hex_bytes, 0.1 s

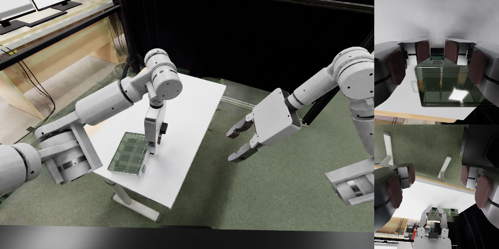R 193 624 397, -42 91 5, -11 1 -99, 101. L -136 702 443, -13 99 3, -19 0 -98, 24. Base. Head 0 50. Camera 717, 1 77 64, 100 -1 0

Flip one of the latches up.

8008008008008008000018228097E17F9914810C56800800800800800
